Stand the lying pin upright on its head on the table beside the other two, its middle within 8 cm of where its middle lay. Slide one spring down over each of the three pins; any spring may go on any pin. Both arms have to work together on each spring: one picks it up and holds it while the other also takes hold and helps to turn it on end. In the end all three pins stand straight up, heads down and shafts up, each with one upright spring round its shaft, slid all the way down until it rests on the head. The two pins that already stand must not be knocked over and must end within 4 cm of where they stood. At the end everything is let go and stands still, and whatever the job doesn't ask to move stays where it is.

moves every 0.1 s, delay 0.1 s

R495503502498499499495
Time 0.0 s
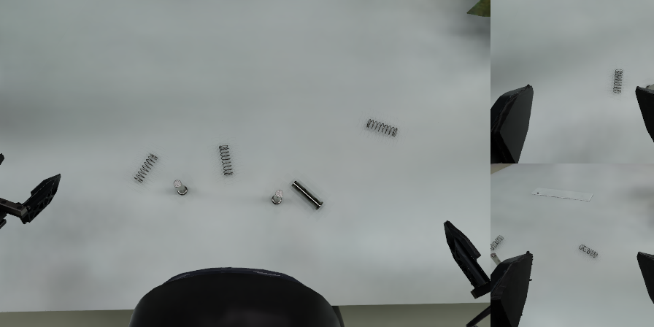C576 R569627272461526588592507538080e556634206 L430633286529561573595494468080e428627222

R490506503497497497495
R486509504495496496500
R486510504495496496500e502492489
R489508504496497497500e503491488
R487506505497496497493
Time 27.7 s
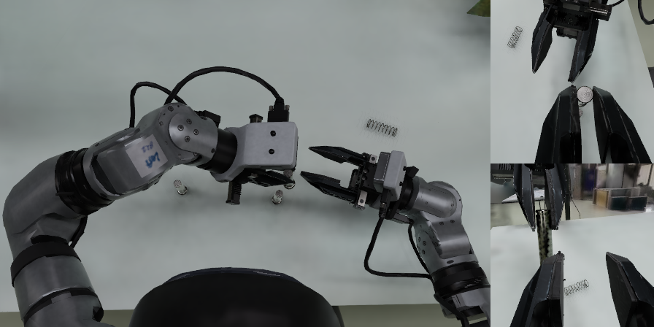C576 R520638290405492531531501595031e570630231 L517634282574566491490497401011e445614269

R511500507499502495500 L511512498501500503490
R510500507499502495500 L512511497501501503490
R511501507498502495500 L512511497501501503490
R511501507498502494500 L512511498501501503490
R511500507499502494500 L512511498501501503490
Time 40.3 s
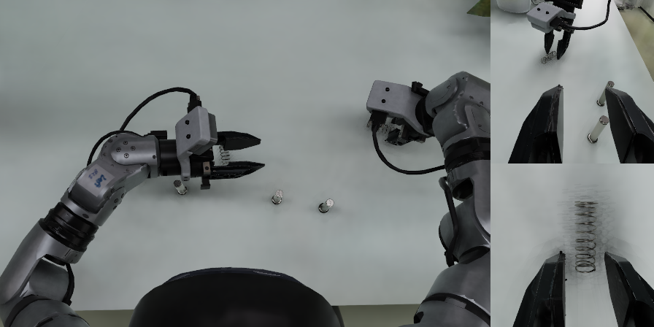C576 R562674311480598507536501593029e564612265 L505642293598517511515480403032e436630248

L486490510498494491500
L488491508499495492500
L490491507498496491500
L490493506498496492500
L490493506498496493500
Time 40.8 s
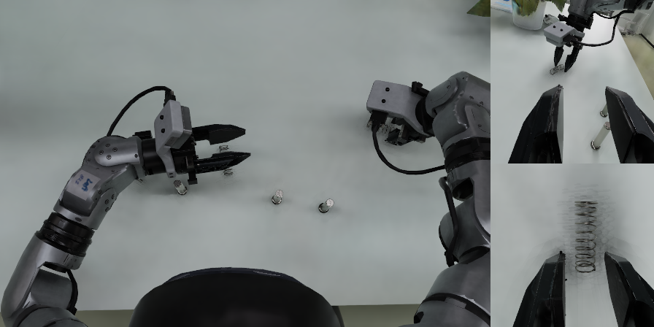C576 R562674311480598507536501593029e564612265 L500639297598505518519475405032e437632245

L491493505498497494500
L493494505498498494500
L494495504499498495500
L494496503499498495500
L494495503499498496500
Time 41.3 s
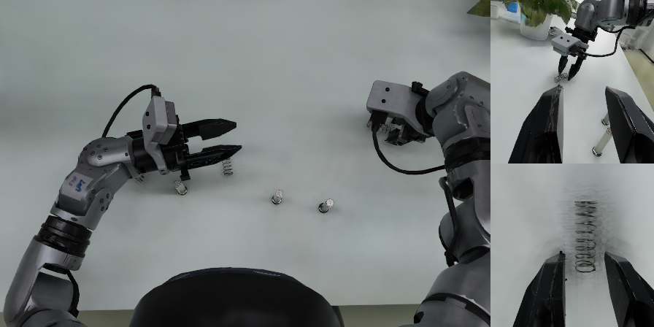C576 R562674311480598507536501593029e564612265 L498638298598499522521472406032e437633244

L494495503499498496500
L494495503499498496500
L494496503499498495500
L495496503499498495500
L494496503499498495500
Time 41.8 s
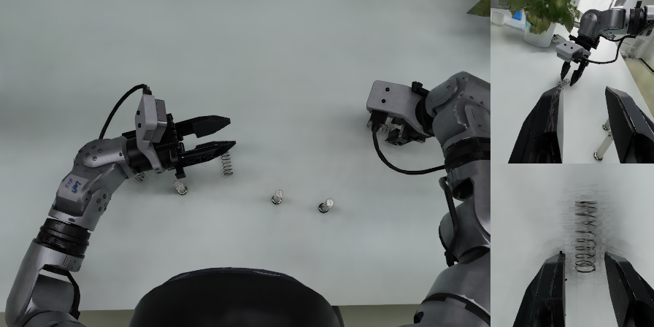C576 R562674311480598507536501593029e564612265 L496637300597494525522470407032e437634243

L494495503499498496500
L494495503498498496500
L494495502498498496500
L495496502498498496500
L496497501499499497500
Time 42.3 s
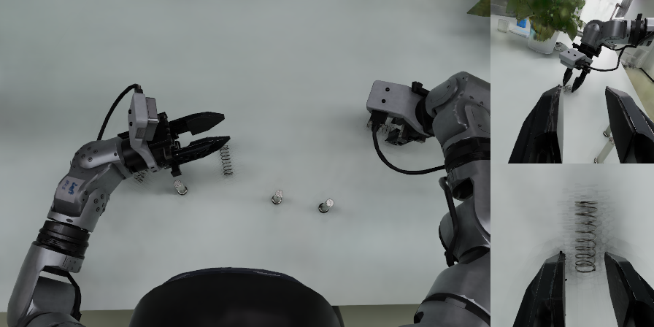C576 R562674311480598507536501593029e564612265 L494636301595489528523467408032e437634243

L498498501
L498498500
L499498500
L499498500
L499498499
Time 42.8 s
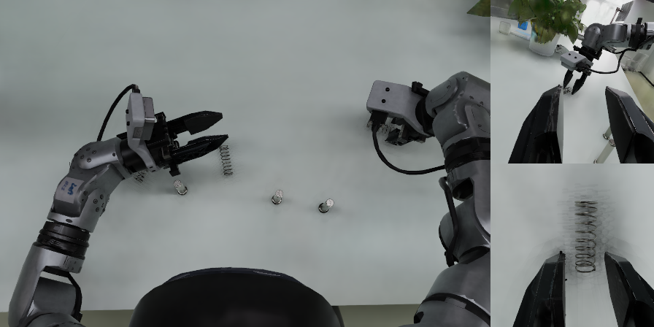C576 R562674311480598507536501593029e564612265 L493636301595488528523466409032e438634243

hold
hold
hold
hold
hold
R500500500500500500471
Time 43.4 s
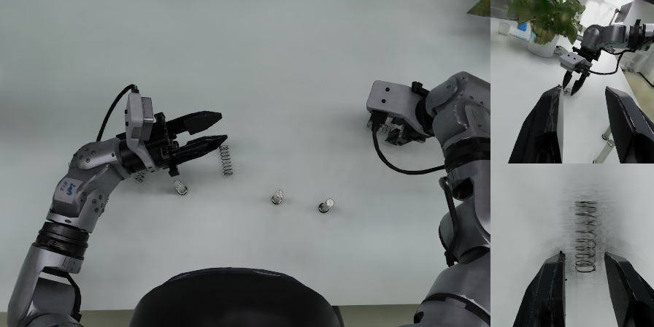C576 R562674311480598507536501593029e564612265 L493635301595488528523467409032e437634242

R500500500500500500471
R500500500500500500484
R500500500500500500484
R500500500500500500484
R499494501501500502490
R499488501501500504490
R498484501502500505490
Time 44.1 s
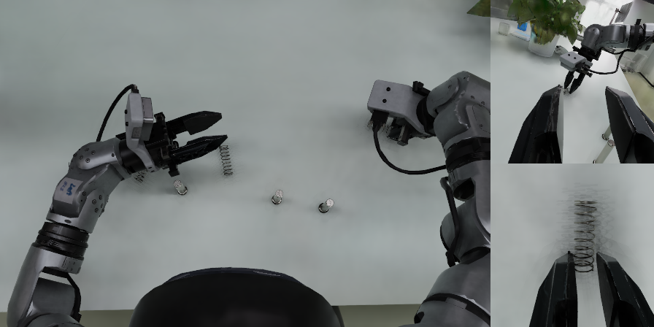C576 R563673311480598508536500593017e565612264 L493635301595488528523467409032e437634242

R497482501502500506490
R495482501502500507490
R496486501502500506490
R492487500503500506490
R490486500504499506490
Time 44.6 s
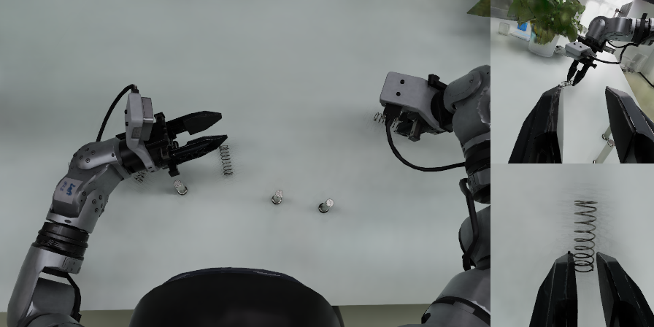C576 R562667311473596510536500593017e568609262 L493635301595488528523467409032e437634242

R488483501504499506490
R488482502505499507490
R488482502505500507490
R487482502505500507490
R490487502504500505490
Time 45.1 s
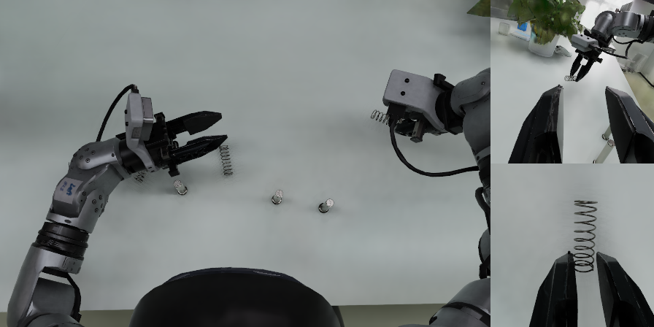C576 R558660310466593514535499594016e572607258 L493635301595488528523467409032e437634242

R489490502504499504490
R486491502505499504490
R483490501506499504490
R482490501507499504490
R482489502507499504490
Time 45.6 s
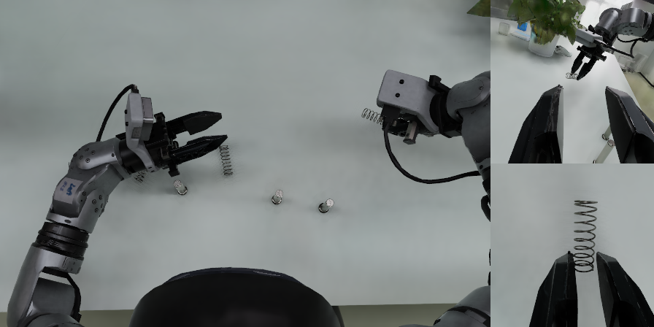C576 R553658309462591518533496594016e574607256 L493635301595488528523467409032e437634242

R481488502507499504490
R482488502507499504490
R483489501506499503490
R482489502506499504490
R482490502506499504490
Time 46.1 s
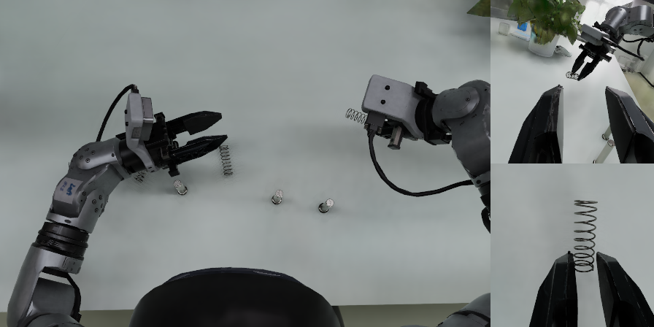C576 R546655309458588523531490595016e576607253 L493635301595488528523467409032e437634242

R482490501507499504490
R483489501507499503490
R483489501507499503490
R483489502507499503490
R488491502505499503490
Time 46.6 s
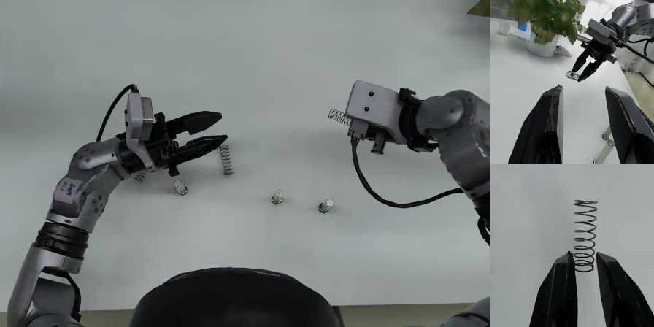C576 R539653308454584529529484594016e576608252 L493635301595488528523467409032e437634242

R488491502505499503490
R486490501505499504490
R482490501506499504490
R481490501507499504490e498509499
R481490501507499504490
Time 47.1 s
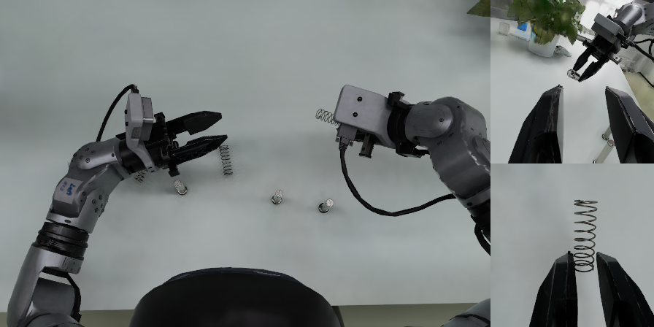C576 R533650307450581532528480594016e576609252 L493635301595488528523467409032e437634242

R482489501507499504490
R484488503507499503490
R487491502505499503490
R487491501505499503490
R485491501506499503490
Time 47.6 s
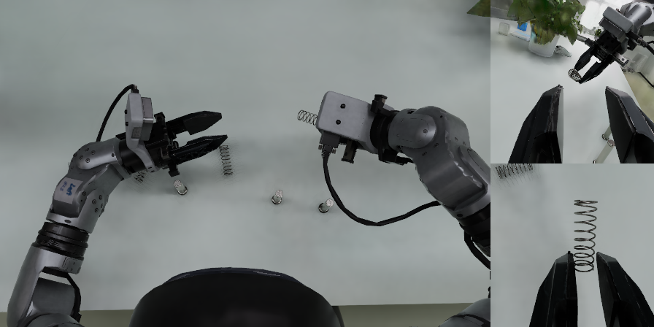C576 R527648306447577537527474593016e576611251 L493635301595488528523467409032e437634242

R483490500506499503490
R482490500506499504490
R482490500506499504490
R482490500506499504490
R484491500506499503490
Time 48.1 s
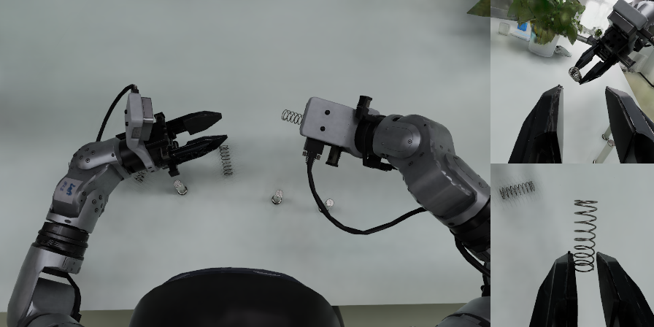C576 R520645306444572541526469591016e575613252 L493635301595488528523467409032e437634242

R488492500505499503490
R488492500505499503490
R488492500504499503490
R487492500504499503490
R489493501504500503490
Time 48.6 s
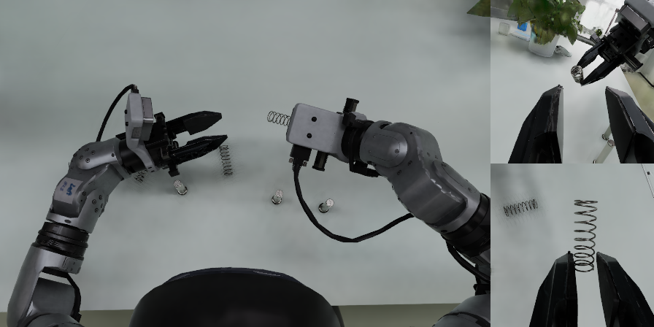C576 R516644305441568543526465590016e573614253 L493635301595488528523467409032e437634242

R489493500504499503490
R490494500503499502490
R491495500503499502490
R491495500503500502490
R492495500503500502490
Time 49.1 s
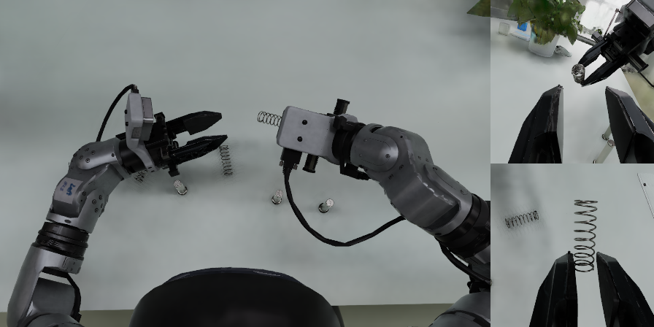C576 R512642304439565545526463589016e572615253 L493635301595488528523467409032e437634242

R493495500503500502490
R493494501503499502490
R492494501503499502490
R492495501503499502490
R492494501504499502490
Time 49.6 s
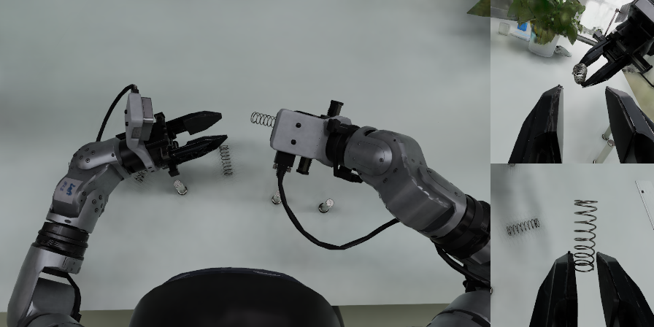C576 R510641304438564546525461589016e571616254 L493635301595488528523467409032e437634242

R493494501504500501490
R493494501503500501490
R493495501503500502490
R494495501503499502490
R495495501502499502490
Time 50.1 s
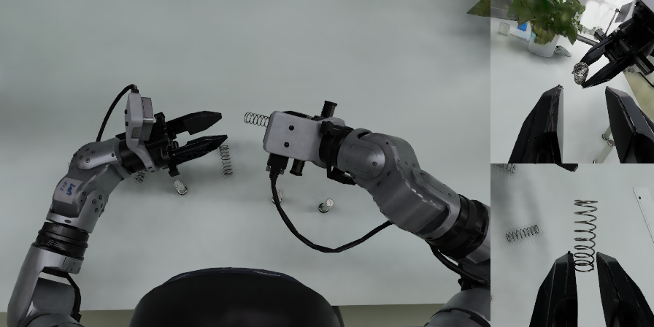C576 R508641304437562547526459588016e571617255 L493635301595488528523467409032e437634242

R496496500
R497496500
R497497500
R497497500
R498497501
R499497501
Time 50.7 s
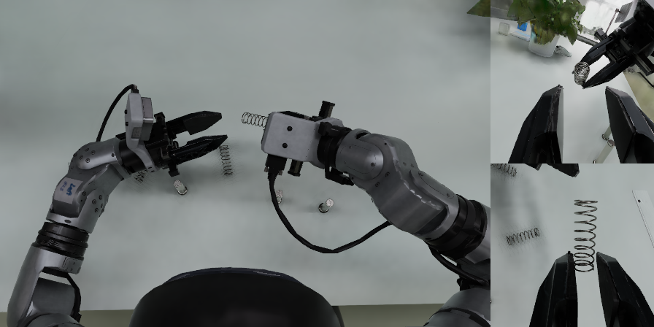C576 R507640304437562547525459588016e570617255 L493635301595488528523467409032e437634242

R499497501
hold
hold
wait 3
L506499501
L511499503
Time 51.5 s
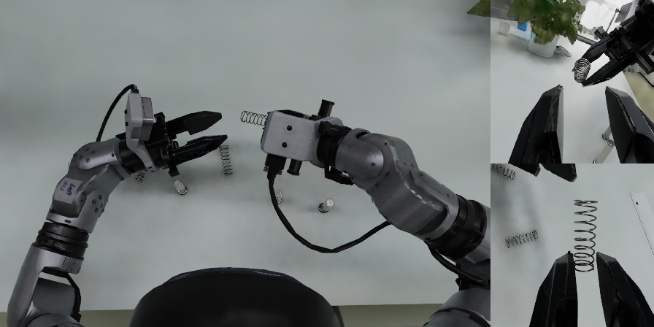C576 R507640304436561547525459587016e570617255 L493635301595488529523466409032e438634243

L516499503
L517499502
L513500501500501502500
L512500501
L512500501
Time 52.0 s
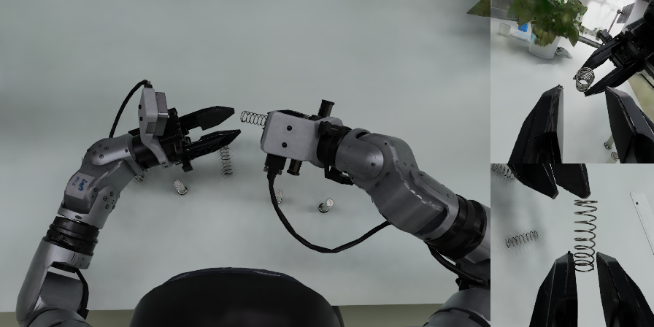C576 R507640304436561547525459587016e570617255 L498635303595488529524466409032e440635244

L512499501
L511499500
L510499500
L510499501
L510499501
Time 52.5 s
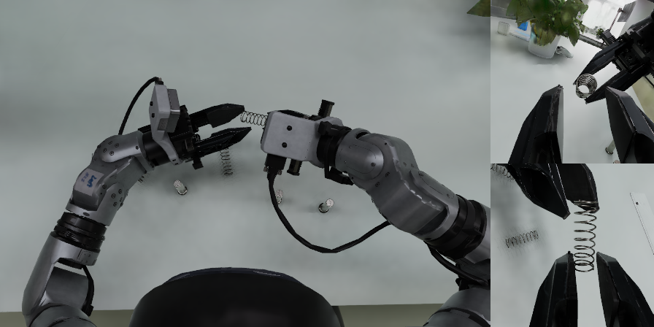C576 R507640304436561547525459587016e570617255 L502634303595489529524466409032e441636246

L509500501
L508501501
L507500501
L505500500
L504500499
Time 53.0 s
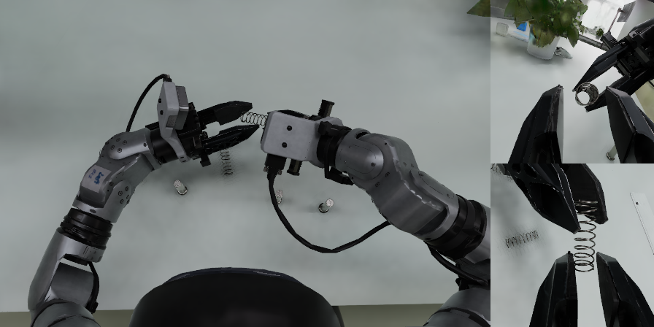C576 R507640304436561547525459587016e570617255 L504634304595489529524466409032e442636247

L504500499501501500468
L504500499501501500468
L503500500501501500482
L502500500501501500485
L502500500500500500485
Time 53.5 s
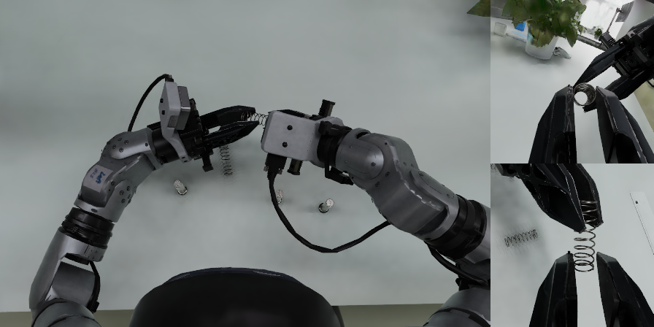C576 R507640304437561548526458587017e570618254 L504634304595488528522466409016e442636247

L501500500500500500485
R498500499501500505490 L501499499500500505490
R498501499501500510490 L502499499500500510490
R497500500501499517490 L502499499500501517490
R496499501501499521490 L502499500501501520490
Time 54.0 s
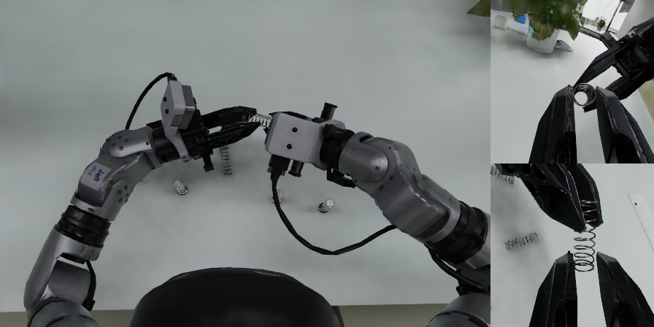C576 R507641304431554549531461587017e571621251 L505635304596499527526469409016e441633249

R495498501502499523490 L502499500501500522490
R496498501501499523490 L502499499500500522490
R496499500501499523490 L501499499500500522490
R495499500501499523490 L501500498499500522490
R495500499501499523490 L501501497498500522490
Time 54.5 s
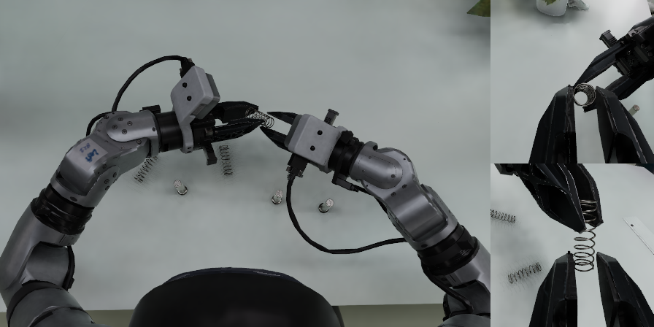C576 R506641305418527549543473586017e568629242 L506634304591532527535481408016e438625256

R495499499501499523490 L501501497498500522490
R495500498500499523490 L501501498499500522490e513484522
R496500498500499523490 L501503497498500522490e517484522
R496500497500498515490 L500502498498500514490
R497499498500498508490 L499501498498500506490
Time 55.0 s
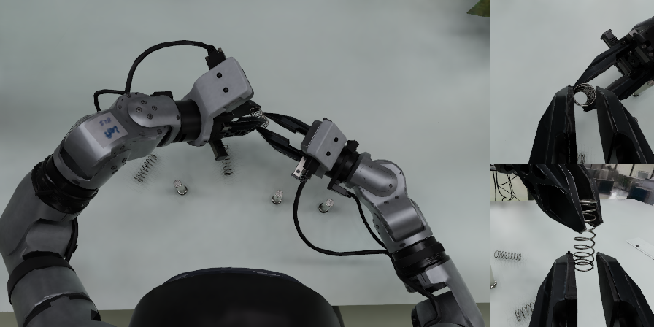C576 R504641305413500550550489586017e562635238 L506635305575560528540494408016e441618264

R498500497e496503498 L499500498
R497499497 L499500498
R498499498 L499499499
R497499498
R497499498
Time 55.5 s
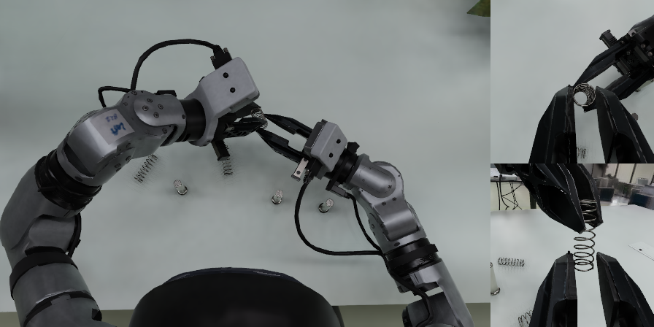C576 R504641305413499549549490587017e560636238 L506635304574561528540493409016e441617265

R498499498
R498499499
R498499499
hold
hold
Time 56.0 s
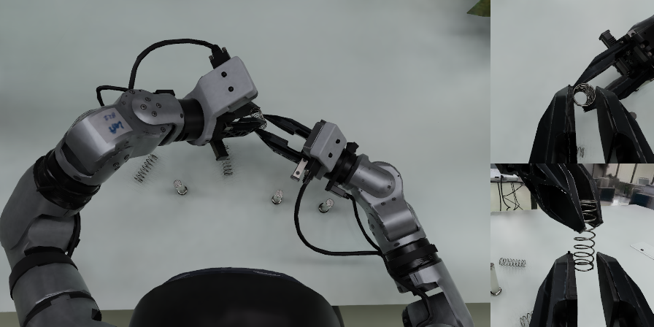C576 R504641304413498549548491587016e560636238 L506635304574561527540492409016e441617265

R499499500501500500516
R499499500501500500516
R500500500500500500513
R502503501 L499500503
R502503501 L499500502
R502502500
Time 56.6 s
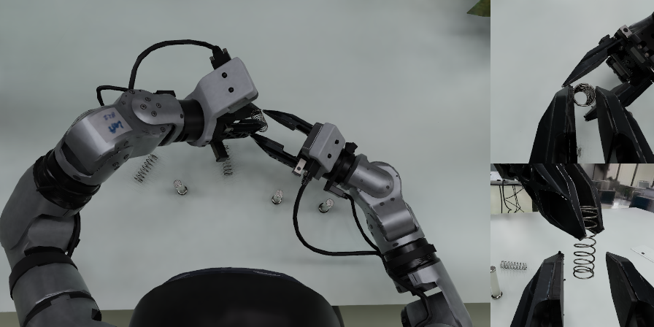C576 R503640304412498548548490587031e560636238 L506635303575561525539490408016e441617265

R501501500
R506499497 L496501499
R510498494 L493503497501501501490
R514496492 L490504495500501502490
R514494491 L489505495500501503490
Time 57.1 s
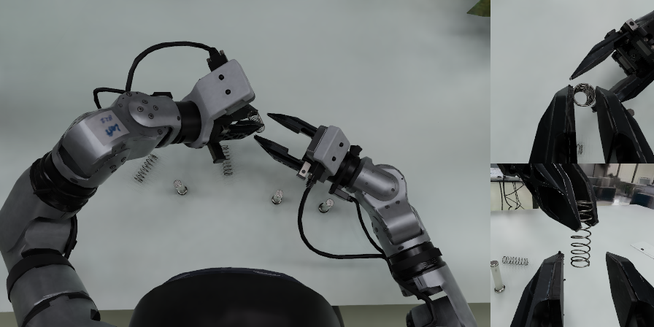C576 R506641302412499548548490587031e562636236 L504635303575561526538492408016e440616264

R514494491 L489506494500501503490
R514492491 L489506494
R509493495499499501500 L488507494500502503490
R504494498497498502500 L486506494500502503490
R501497500495497502500 L485507494501502503490
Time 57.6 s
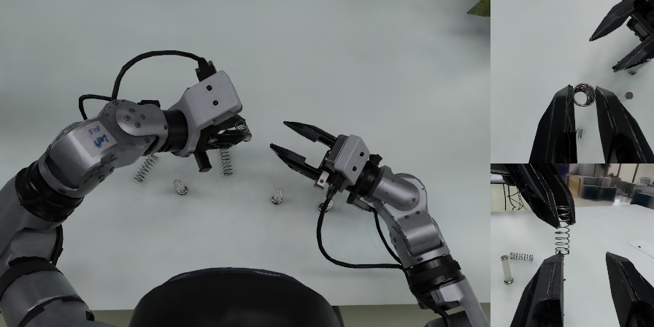C576 R510639299412499547547492588031e565634233 L499637300573564524537493407016e436616261

R501497500494497502500 L485509492500502503490
R501497500494497502500 L486508492500502503490
R500497499494496502500 L486508492500502503490
R501498500495498502500 L489506495
R501498500495498502500 L489506495500501503490
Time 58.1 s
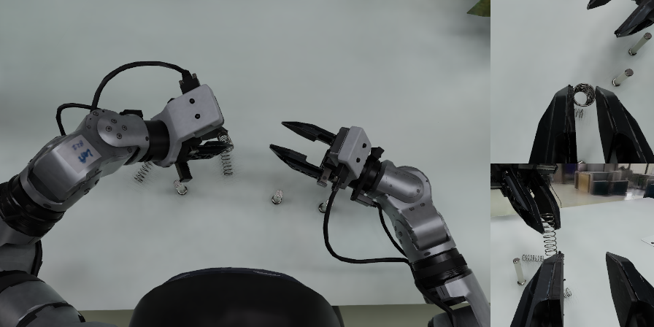C576 R510638299409501542542501591031e567632235 L494640297571567522535495406016e431614257

R500498500495497502500 L488506494500502503490
R500497501494496502500 L484508493500501504490
R499497501494497502500 L485508493500502503490
R500499501493497501500 L485508493500502503490
R499499500493497501500 L485507494501502503490
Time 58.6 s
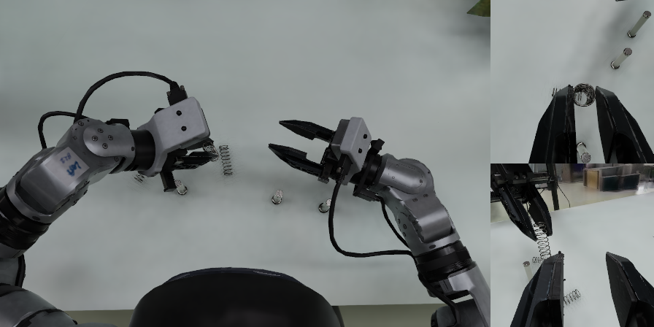C576 R509637299407503537537509592031e567631237 L488642294569570520532496405016e428612252

R499498500495497501500 L489506495
R498499499495497502500 L489505495501501502490
R498498500495497502500 L487505495501501503490
R499498501494497502500 L484506495500501504490
R499499501493497502500 L485506494500501503490
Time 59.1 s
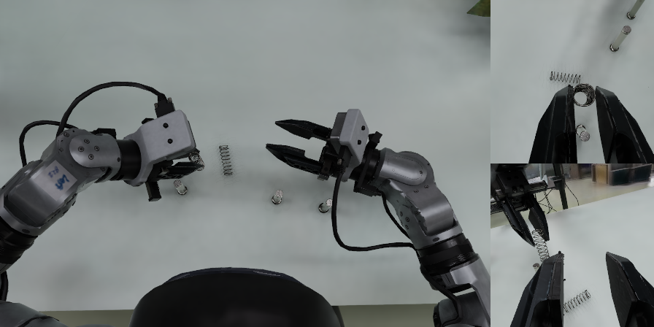C576 R508636298405504532532516593031e568630239 L483645291566572519530497405016e425610248

R499499501493497501500 L485506495500501503490
R499499501494497501500 L486505495501501503490
R499499501495498501500 L489504496501501502490
R500499501496499501500 L491504497
R498498501493497502500 L495502499
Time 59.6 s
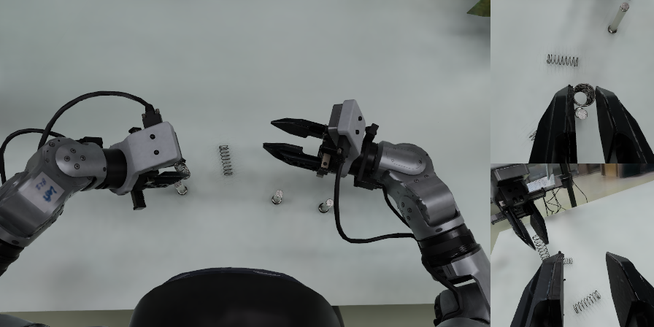C576 R506636298404505527528524593031e568629242 L479647288565574518528498404016e423608244

R496496501490494503500 L496501501
R495496501488493503500 L496501501
R498499501491496502500 L496502501
R498499501492496502500 L496502501
R497498501492496502500 L497501500
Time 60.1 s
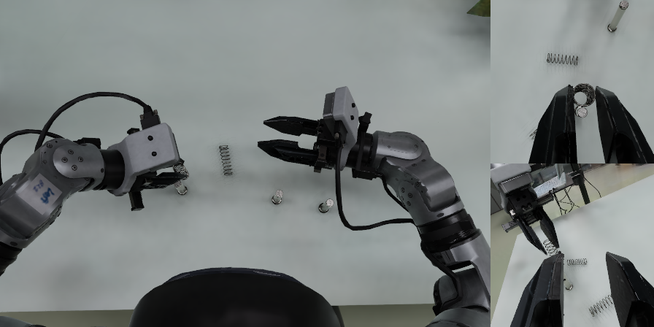C576 R504635298402505519519536591031e567628247 L478647288565574518528499404016e422608243

R496497502491495502500
R496497501491495503500
R498497501492497503500
R497497501492497503500
R497496501493496502500
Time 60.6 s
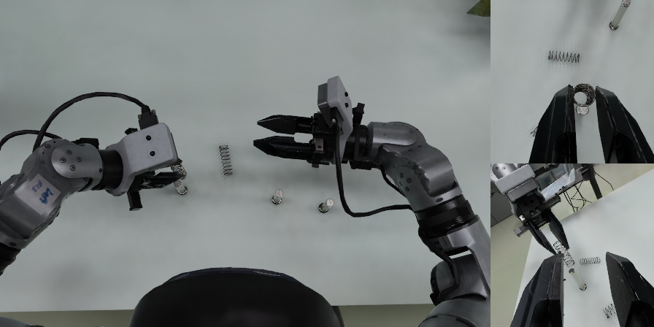C576 R502634298401505511512547587031e566626251 L478647288564574518529499404016e422608243

R496496502492495503500
R496496501492495503500
R496496501492496503500
R496496501492496503500
R496496502492496503500
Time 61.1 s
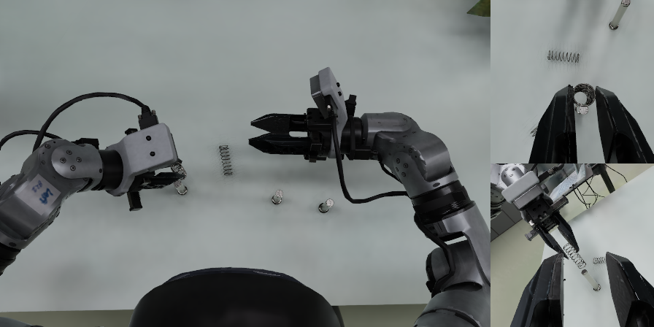C576 R500633297400504503505557582031e564625254 L478647288564574518529499404016e422608243

R496495502491496503500
R498497502494497502500
R499497501497499502500
R500498502
R500497502
